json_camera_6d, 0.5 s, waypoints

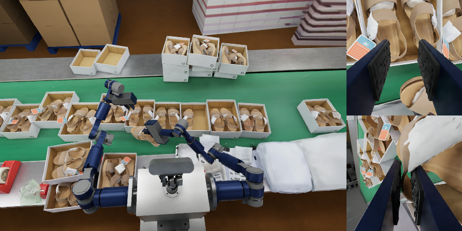R -184 102 1214, -67 2 75, 46 80 38, 9. L -292 -54 1293, 19 39 90, 98 -2 -20, 28. Camera 1300, 1 -56 -83
{"right": {"position": [-0.184, 0.102, 1.214], "rotation": [0.590, -0.596, 0.545, 0.456, 0.802, 0.384], "gripper": 0.009}, "left": {"position": [-0.292, -0.054, 1.293], "rotation": [0.062, -0.922, 0.382, 0.980, -0.017, -0.200], "gripper": 0.028}}

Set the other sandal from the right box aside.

{"right": {"position": [-0.184, 0.137, 1.264], "rotation": [0.595, -0.583, 0.553, 0.445, 0.812, 0.377], "gripper": 0.000}, "left": {"position": [-0.292, -0.054, 1.293], "rotation": [0.061, -0.922, 0.381, 0.980, -0.018, -0.200], "gripper": 0.027}}
